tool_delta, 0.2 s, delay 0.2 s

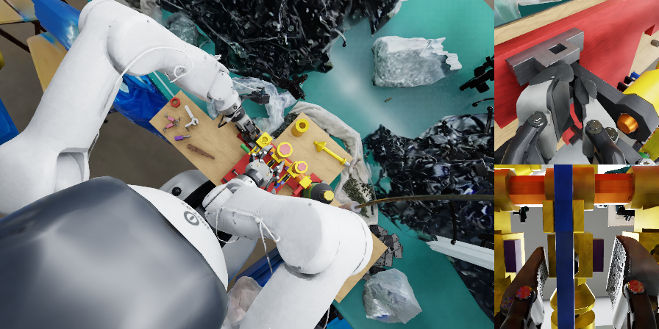R 88 797 92, 57 57 59, -71 0 70, 51. L 29 896 168, 51 70 -50, 52 -71 -47, 0. Camera 985, 0 100 8, 100 0 0

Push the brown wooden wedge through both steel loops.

R500500500500500500500 L501498475500500500500
